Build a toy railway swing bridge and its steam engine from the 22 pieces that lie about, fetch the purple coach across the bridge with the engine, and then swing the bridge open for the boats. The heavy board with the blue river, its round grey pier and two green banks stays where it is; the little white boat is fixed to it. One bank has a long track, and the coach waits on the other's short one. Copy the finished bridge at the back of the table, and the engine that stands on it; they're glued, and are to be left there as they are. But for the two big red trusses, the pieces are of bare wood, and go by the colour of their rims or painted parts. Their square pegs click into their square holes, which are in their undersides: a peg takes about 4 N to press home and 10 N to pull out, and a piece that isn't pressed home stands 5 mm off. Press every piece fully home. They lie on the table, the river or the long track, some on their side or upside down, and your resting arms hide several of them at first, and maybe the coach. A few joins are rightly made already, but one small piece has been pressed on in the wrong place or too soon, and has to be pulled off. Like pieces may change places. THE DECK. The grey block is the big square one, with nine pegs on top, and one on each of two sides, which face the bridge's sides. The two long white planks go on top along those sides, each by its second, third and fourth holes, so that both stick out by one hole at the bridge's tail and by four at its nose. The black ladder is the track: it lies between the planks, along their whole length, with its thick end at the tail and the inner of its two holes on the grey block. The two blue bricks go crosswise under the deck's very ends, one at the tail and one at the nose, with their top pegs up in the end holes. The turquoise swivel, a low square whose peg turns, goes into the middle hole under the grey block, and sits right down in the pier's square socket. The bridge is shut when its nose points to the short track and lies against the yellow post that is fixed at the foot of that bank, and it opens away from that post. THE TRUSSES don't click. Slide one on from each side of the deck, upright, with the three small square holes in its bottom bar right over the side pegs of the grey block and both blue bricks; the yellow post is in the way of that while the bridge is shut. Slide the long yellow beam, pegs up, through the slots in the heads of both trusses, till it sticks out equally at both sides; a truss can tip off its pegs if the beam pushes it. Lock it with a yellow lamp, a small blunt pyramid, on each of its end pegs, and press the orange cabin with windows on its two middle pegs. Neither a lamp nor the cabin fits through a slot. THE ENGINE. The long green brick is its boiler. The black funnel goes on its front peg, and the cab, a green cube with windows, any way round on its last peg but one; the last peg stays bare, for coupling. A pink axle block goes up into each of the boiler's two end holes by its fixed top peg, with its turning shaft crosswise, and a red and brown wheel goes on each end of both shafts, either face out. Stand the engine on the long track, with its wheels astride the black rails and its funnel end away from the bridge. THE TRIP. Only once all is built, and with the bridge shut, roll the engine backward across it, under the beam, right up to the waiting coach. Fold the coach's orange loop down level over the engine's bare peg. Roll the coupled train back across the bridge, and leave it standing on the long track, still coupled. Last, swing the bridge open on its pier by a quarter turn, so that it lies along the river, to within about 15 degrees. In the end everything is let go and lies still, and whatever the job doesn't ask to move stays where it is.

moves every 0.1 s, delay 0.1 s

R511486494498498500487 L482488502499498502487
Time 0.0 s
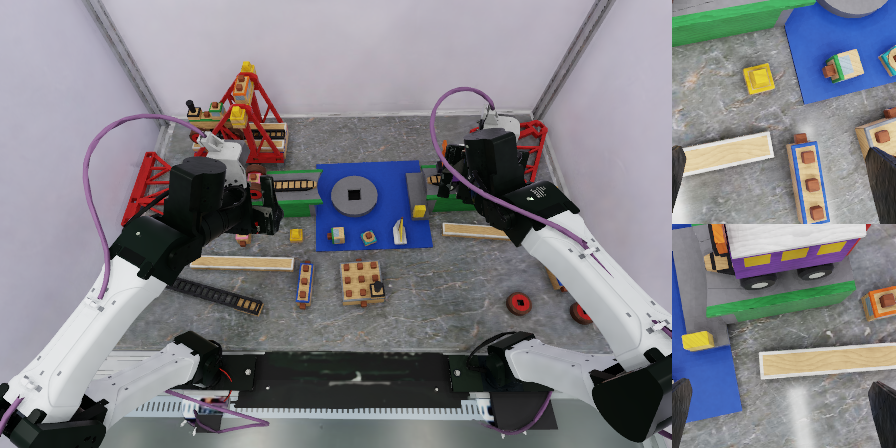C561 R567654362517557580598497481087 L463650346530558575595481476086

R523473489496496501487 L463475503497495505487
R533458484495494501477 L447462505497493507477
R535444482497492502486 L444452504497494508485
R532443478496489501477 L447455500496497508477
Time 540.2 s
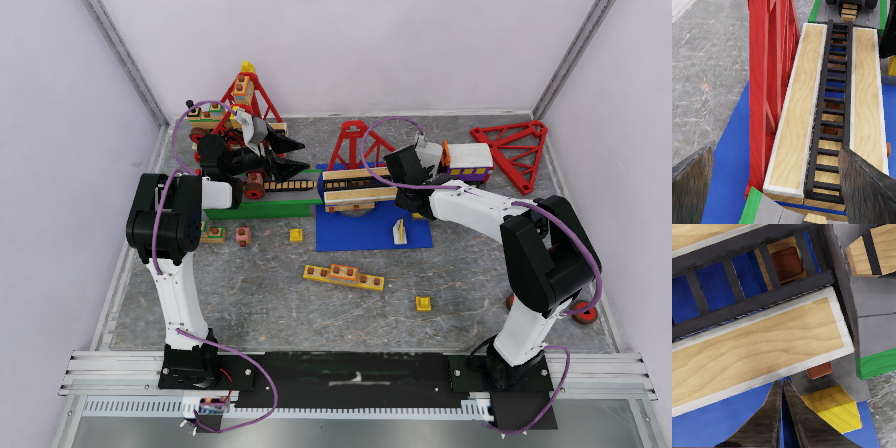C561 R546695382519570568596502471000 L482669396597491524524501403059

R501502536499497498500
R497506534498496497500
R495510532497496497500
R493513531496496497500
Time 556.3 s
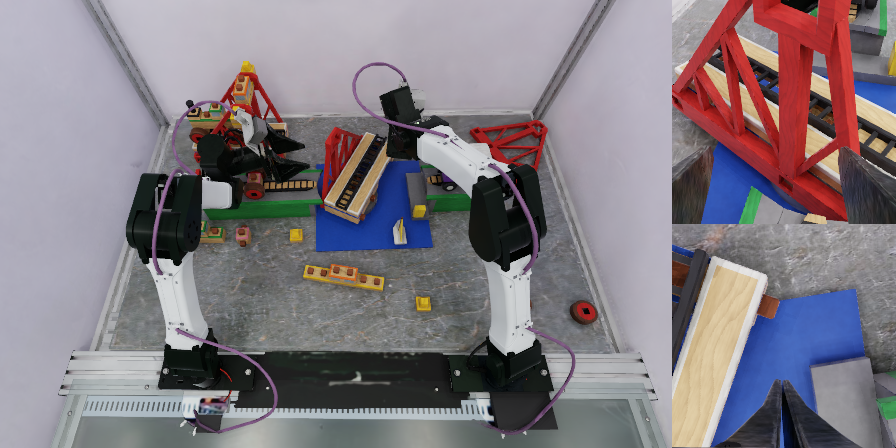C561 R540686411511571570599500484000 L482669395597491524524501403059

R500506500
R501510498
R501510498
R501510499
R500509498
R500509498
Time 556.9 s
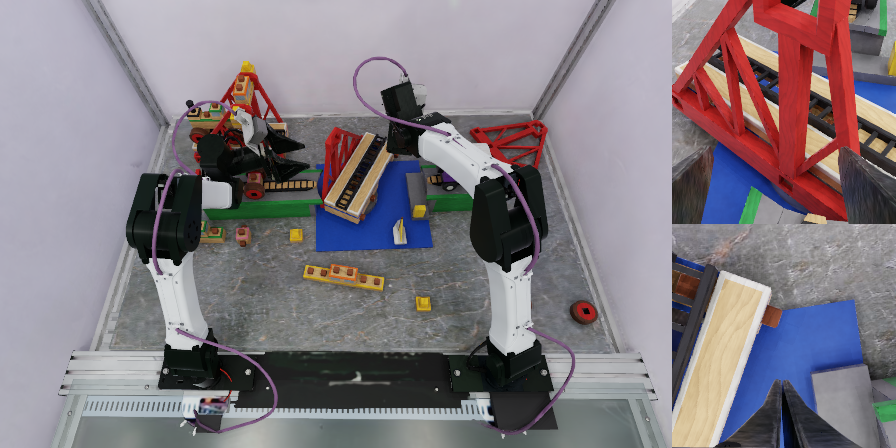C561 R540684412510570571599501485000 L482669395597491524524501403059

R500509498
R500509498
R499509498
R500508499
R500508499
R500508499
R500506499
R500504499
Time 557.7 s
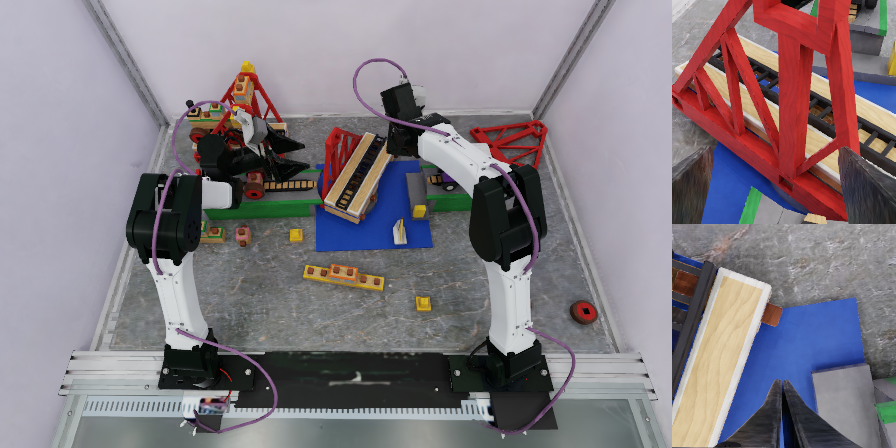C561 R540686412510571570599500485000 L482669395597491524524501403059

hold
hold
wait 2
R493488508503494501500
R485477515505489502500
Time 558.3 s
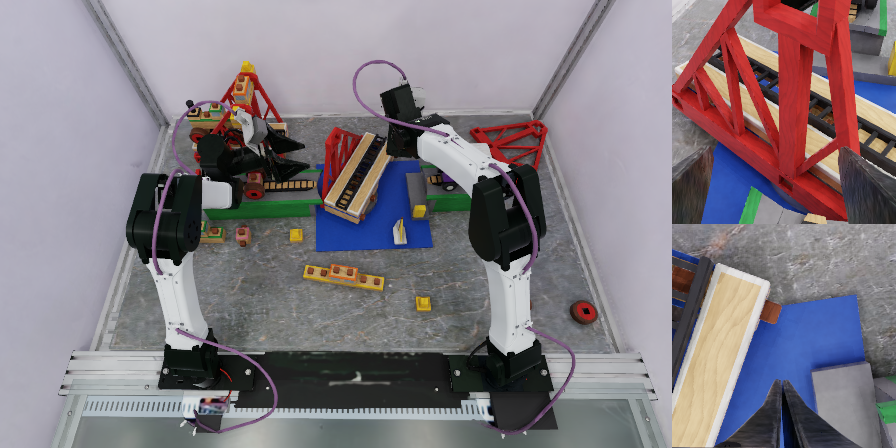C561 R540686412510571570599500485000 L482669395597491524524501403060

R483469525508485506500
R482461533511484509500
R491461537511486514514
R498462540512489517509
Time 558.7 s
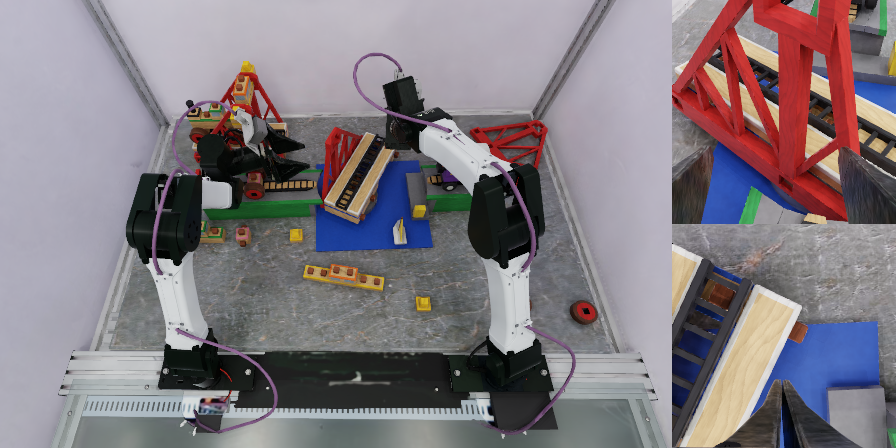C561 R537682416499570572600505497000 L482669395597491524524501403060

R506466539511492520514
R512469536510494522500
R516471532509495523511
R518471529508497523507
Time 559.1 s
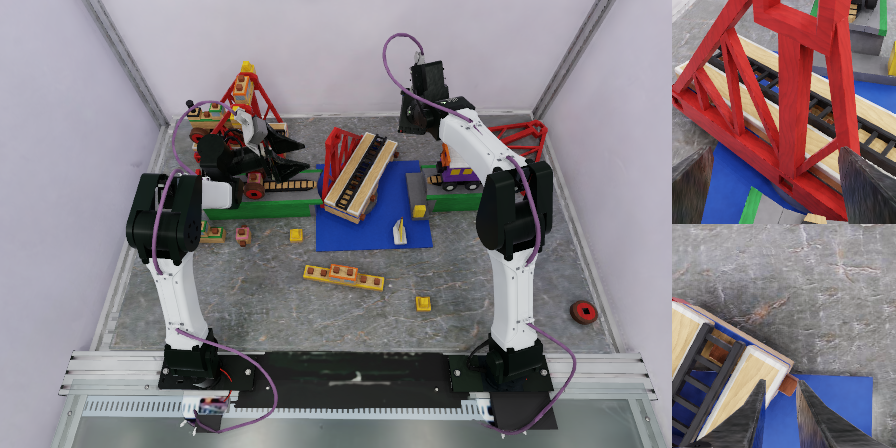C561 R543678425485565574598521502015 L482669395597491524524501403060

R519471525508498523512
R520471523508499522507
R521472519507499521508
R523474517507499519500
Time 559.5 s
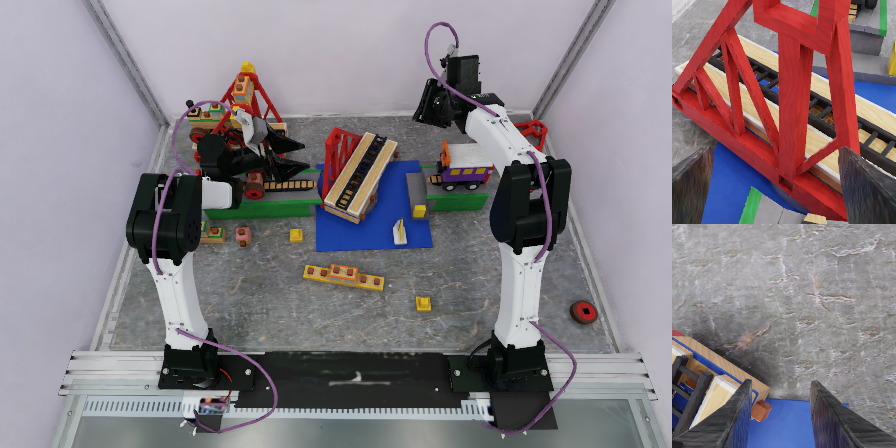C561 R553676431475561576593537500028 L482669395597491524524501403060

R526477515506499518510
R527479513506499516508
R528480510506499515509
R528481508506499513500
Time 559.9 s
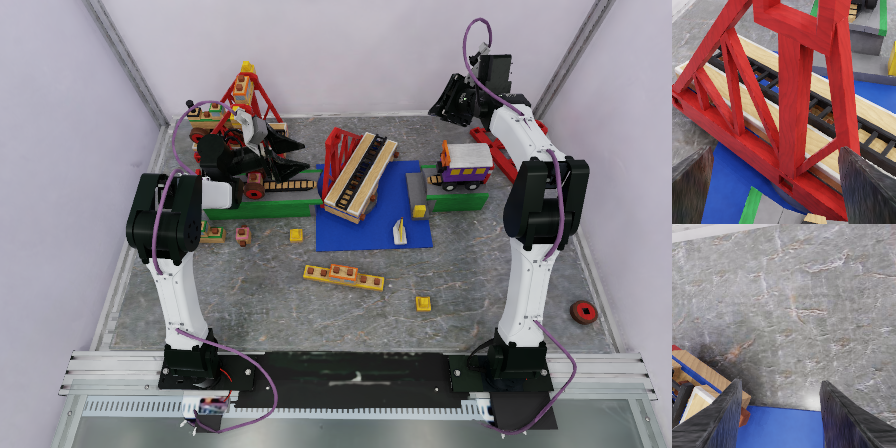C561 R565676433469557576586550498038 L482669395597491524524501403060

R528484506507498512506
R528488504506498510500
R528494501506497508500
R528498498505496507500
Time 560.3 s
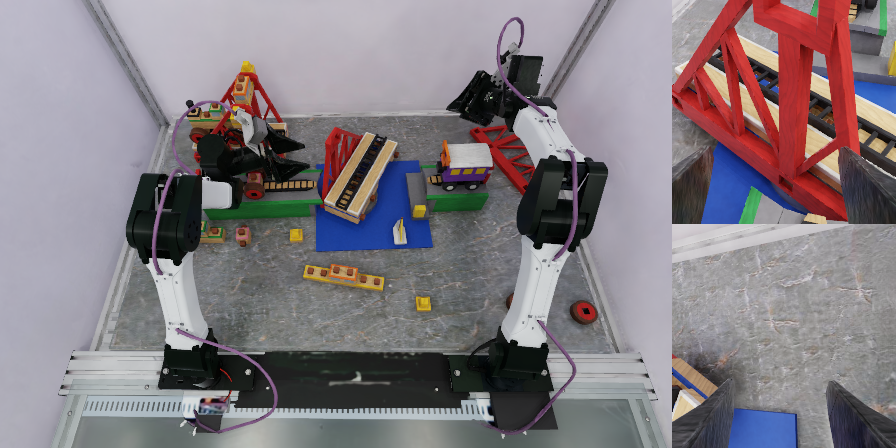C561 R577674433466552578581558497044 L482669395597491524524501403060

R528500496506496505500
R528501496506495503500
R528502495508494499500
R528502494509493497500
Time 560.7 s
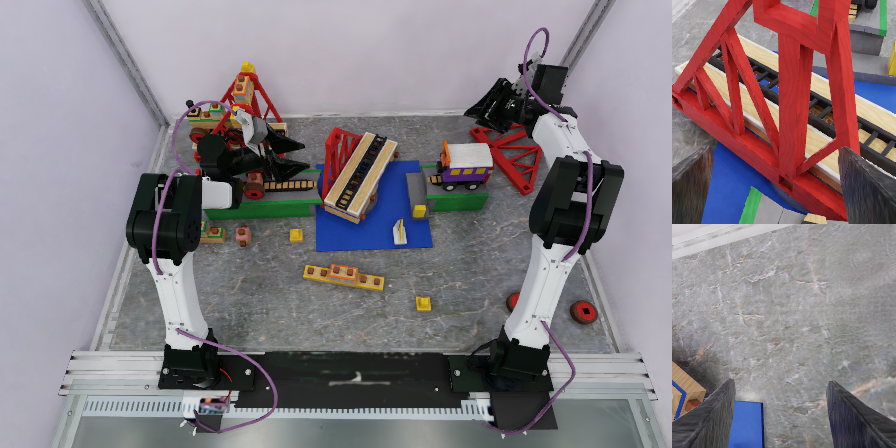C561 R588677431464551578578562496044 L482669395597491524524501403060

R527505493510491494500
R526506491511491492500
R525506492512489488500
R524509491513488486500
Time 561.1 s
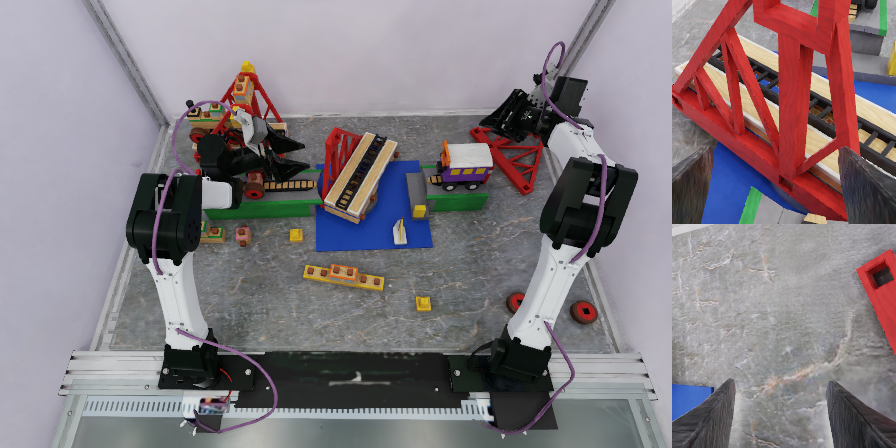C561 R599683427463550578581559501044 L482669395597491524524501403060

R523507491515487482500
R522509491516485479500
R520509491516484476500
R517502494517484476500
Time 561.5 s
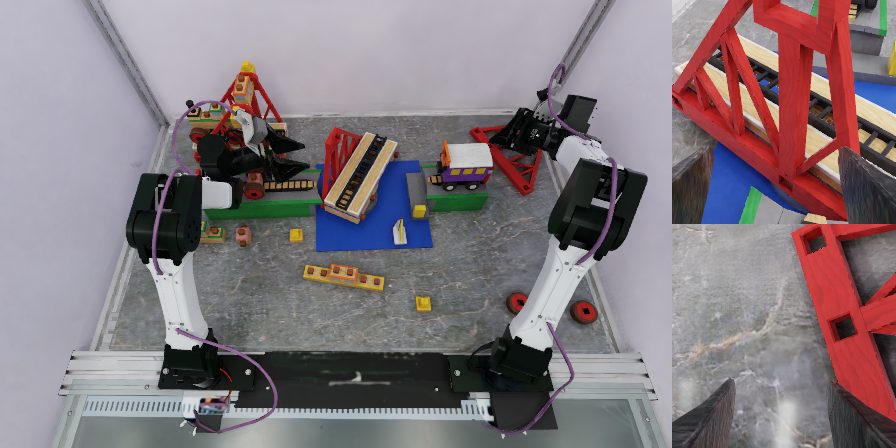C561 R607693422463551577588547511044 L482669395597491524524501403060

R511494499516487480500
R507491500515487481500
R506487502514488482500
R507486502514489483500
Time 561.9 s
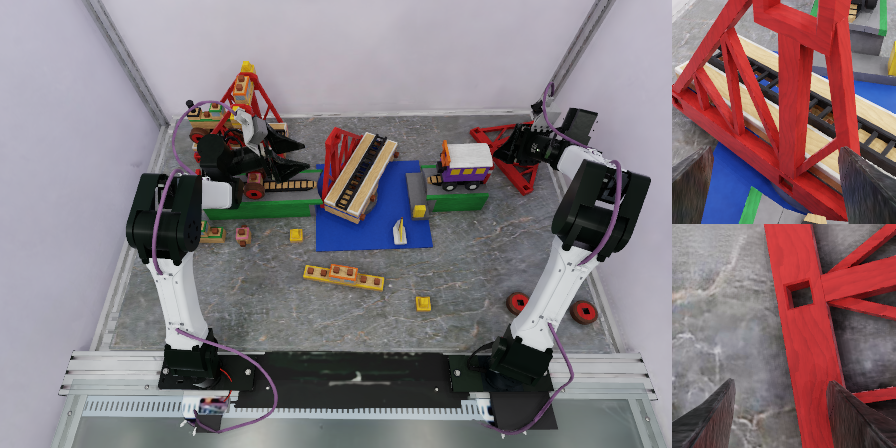C561 R611700418463553576592530523044 L482669395597491524524501403060

R506483503513491486500
R506482503512492487500
R506479504512492487500
R506479504512492487500
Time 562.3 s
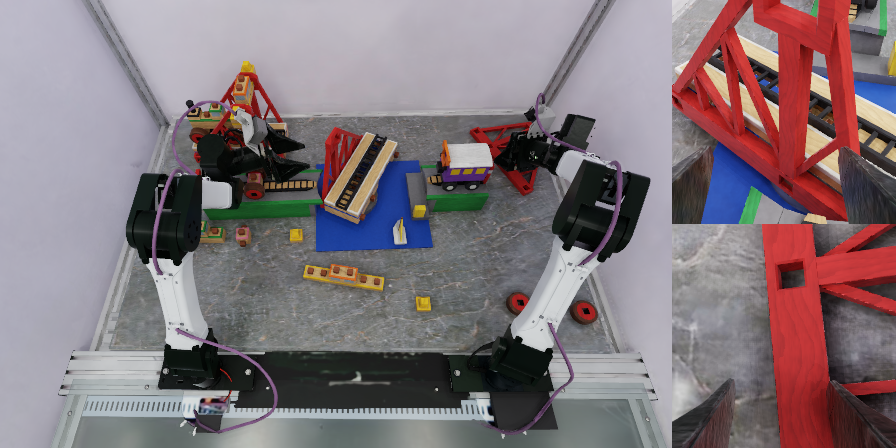C561 R612703417463554576593519532044 L482669395597491524524501403060

R506481503511492487500
R506482502510493488500
R505481502509495490500
R504478504508497493500
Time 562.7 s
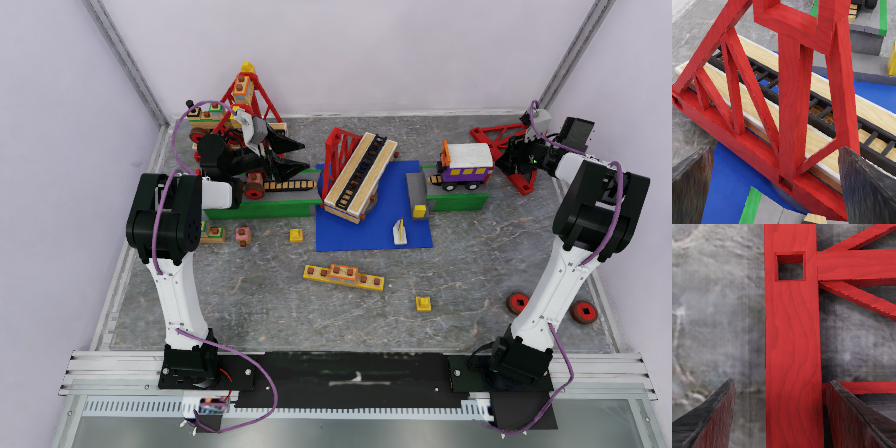C561 R613704416463553576592509539044 L482669395597491524524501403060

R503478504507498495500
R503477504506499496500
R503477504506499497500
R503477504506500497500
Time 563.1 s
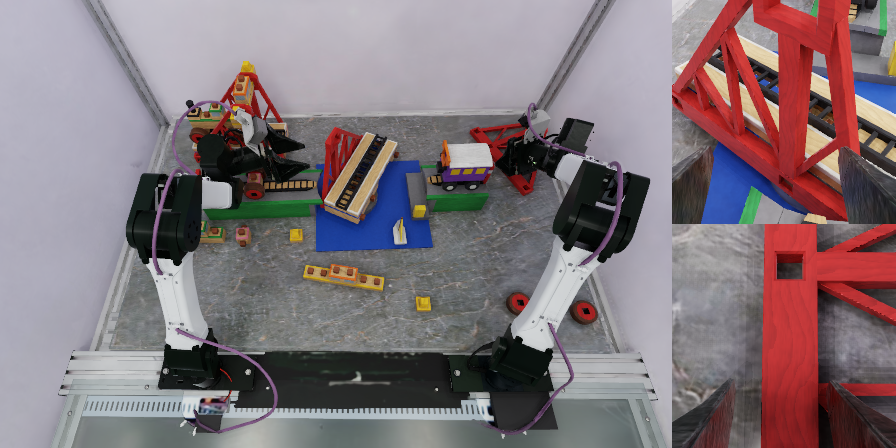C561 R613705416463553576591505541044 L482669395597491524524501403060

R503477504506500498500
R503479504505500498500
R502484505504500498500
R501493503
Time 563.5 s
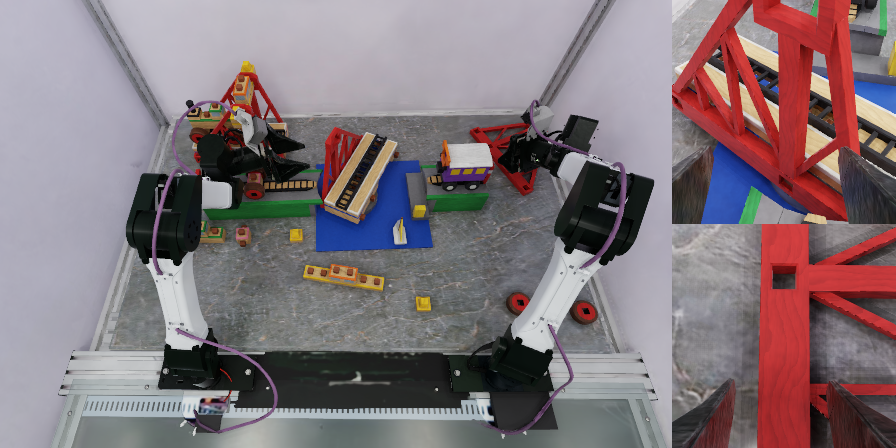C561 R614700416464551578591502541044 L482669395597491524524501403060

R500500502
R499502501
R499502501
R499502501
R500502501
R500502501
hold
R500502501
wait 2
R500502501
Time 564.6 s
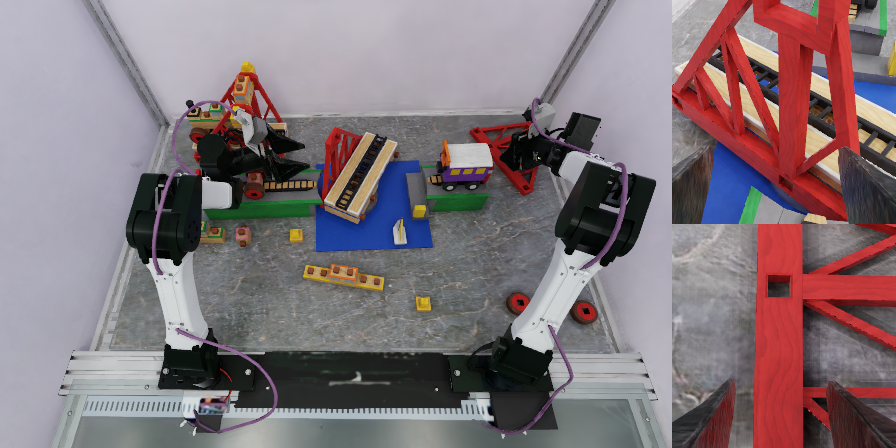C561 R614698417464550579591501541044 L482669395597491524524501403060

R500502500
R499504500
R500504499
R499504499
R496510504500499501500
R492515508
R491519511
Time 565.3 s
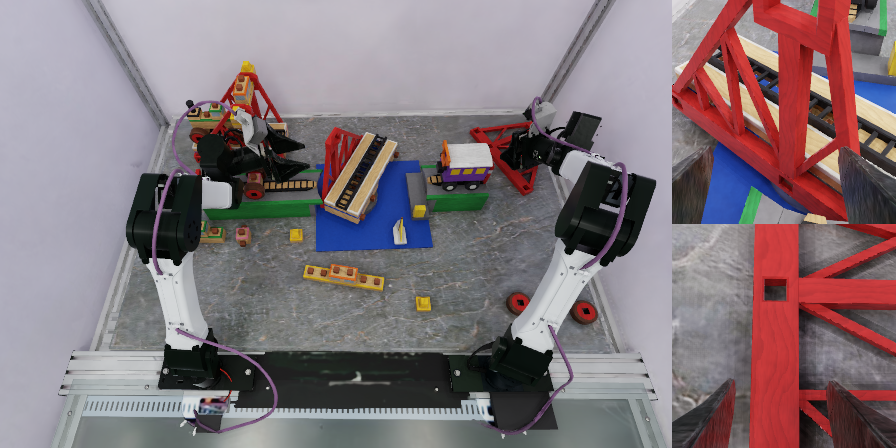C561 R614698418465550579591500541044 L482669395597491524524501403060

R491516509
R490513509
R491508509
R493507510
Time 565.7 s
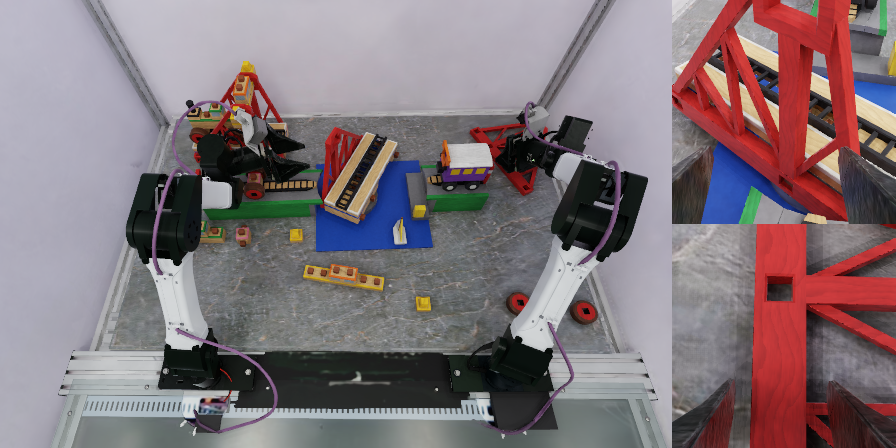C561 R613703419464551578591500542044 L482669395597491524524501403060

R493509509
R494508507
R493509507
R493508507
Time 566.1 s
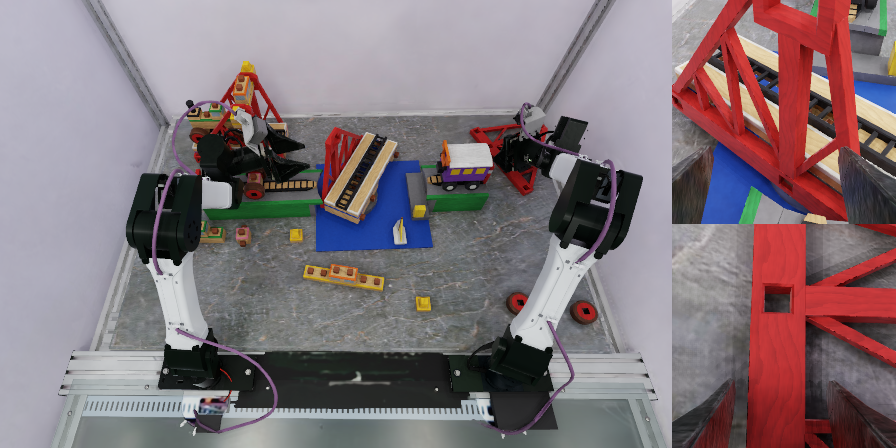C561 R613705421464550579591499542044 L482669395597491524524501403060

R493508507
R493507505
R494505504
R495503503
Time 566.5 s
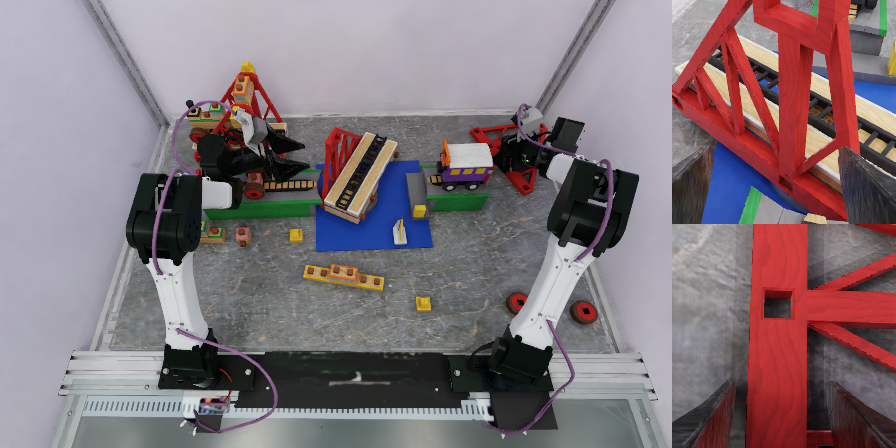C561 R612707422464550579591499542044 L482669395597491524524501403060

R495502503
R495503503
R495503503
R495503502
R496502501
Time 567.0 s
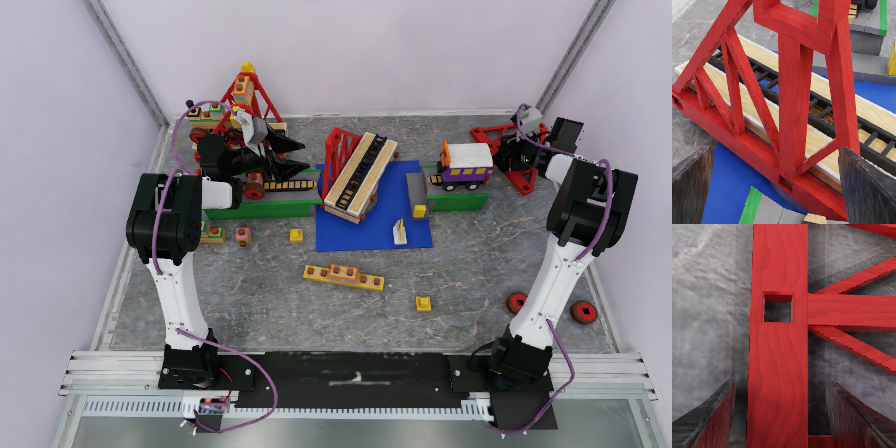C561 R612707422464550579591500542044 L482669395597491524524501403060

hold
hold
hold
hold
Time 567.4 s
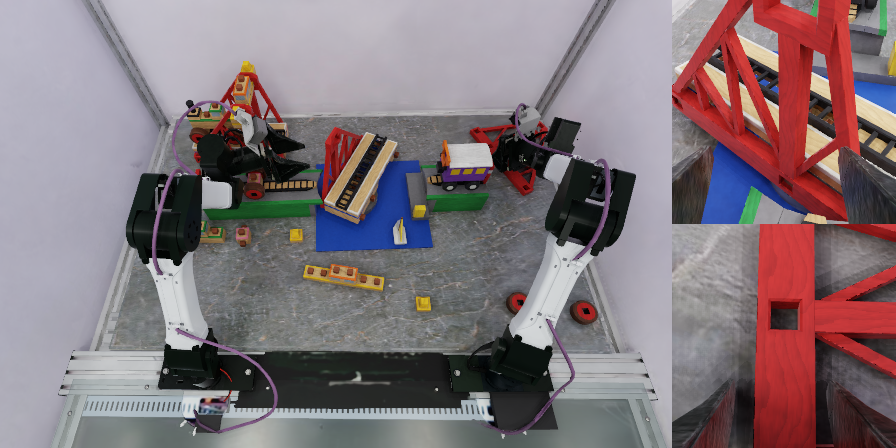C561 R611707423464549579591501542044 L482669395597491524524501403060

R501501499500499501470
R501501499500499501470
R501501499500499501479
R501501499500499501488
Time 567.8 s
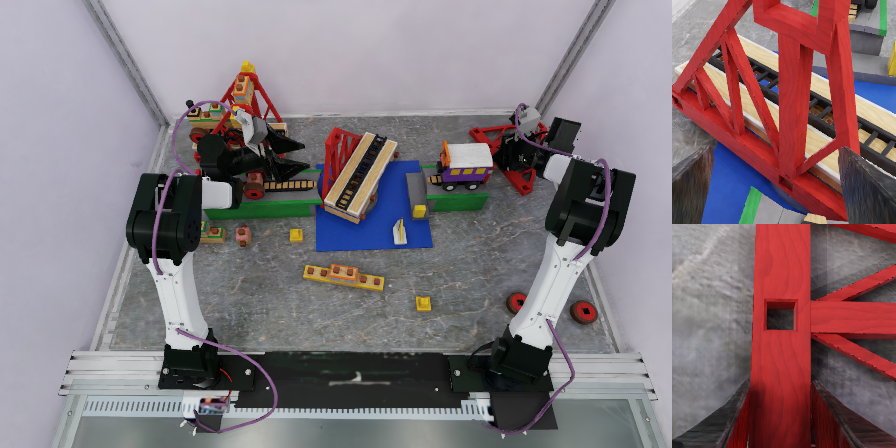C561 R611707423464549579591501541028 L482669395597491524524501403060

R500501499500499501487
R499501499500499501487
hold
hold
R498501499
R498501499
R498501499
R498501499
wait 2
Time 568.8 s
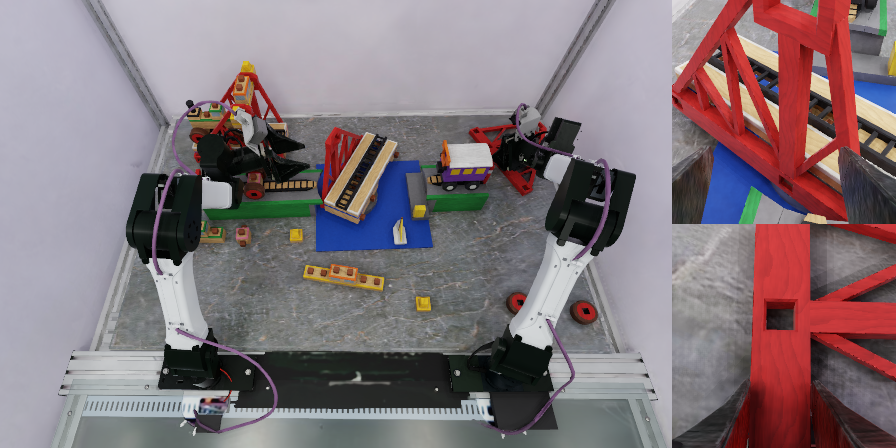C561 R610707423463549579591501542028 L482669395597491524524501403060

R500486500
R501471500
R499461494499501500490
R497452488499503500490
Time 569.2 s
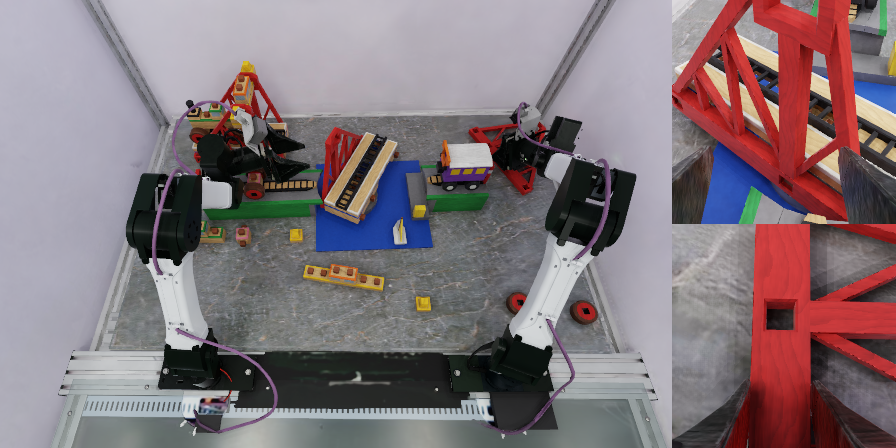C561 R610706423462549578590502543028 L482669395597491524524501403060

R495444481499505499490
R495437477499506498490
R497433477500507497490
R498435479501508496490
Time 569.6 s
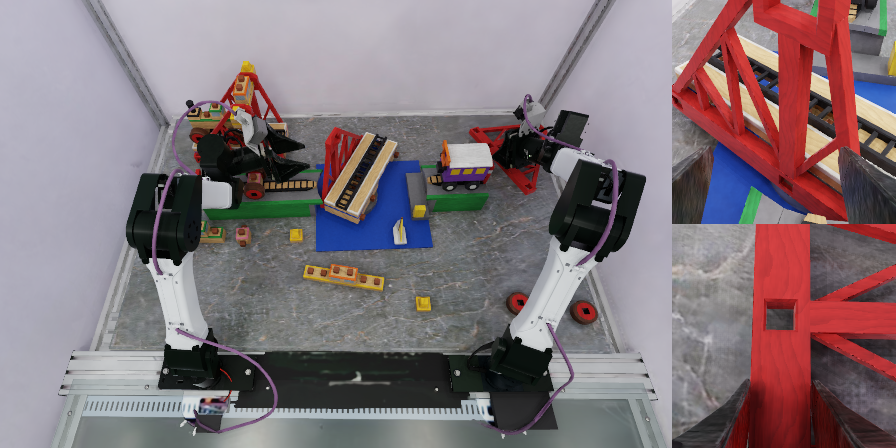C561 R608699418461552576591507541028 L482669395597491524524501403060

R497441477499509496490
R496447474498510496490
R496450472497510496490
R496451471497511496490
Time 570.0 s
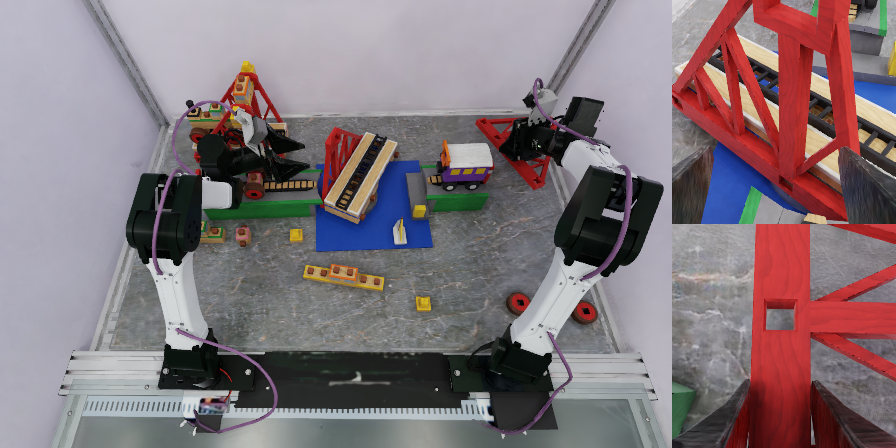C561 R607685412465554577593508537028 L482669395597491524524501403060

R497450471497511496490
R497451470497512496490
R497452468497512496490
R497454467497512496490
